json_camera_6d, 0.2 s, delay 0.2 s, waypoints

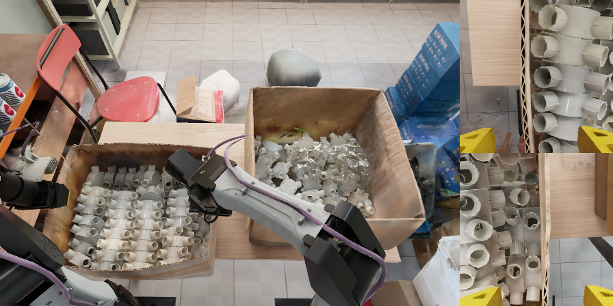R -47 136 704, -4 35 94, 100 8 1, 47. L -456 122 702, 7 35 93, 100 -7 -5, 48. Camera 993, 0 -53 -85
{"right": {"position": [-0.047, 0.136, 0.704], "rotation": [0.070, -0.933, 0.352, 0.997, 0.078, 0.009], "gripper": 0.047}, "left": {"position": [-0.456, 0.122, 0.702], "rotation": [-0.043, -0.935, 0.351, 0.996, -0.066, -0.053], "gripper": 0.048}}

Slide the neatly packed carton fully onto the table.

{"right": {"position": [-0.047, 0.147, 0.729], "rotation": [0.060, -0.934, 0.352, 0.997, 0.075, 0.028], "gripper": 0.026}, "left": {"position": [-0.460, 0.134, 0.731], "rotation": [-0.061, -0.939, 0.337, 0.997, -0.073, -0.023], "gripper": 0.026}}
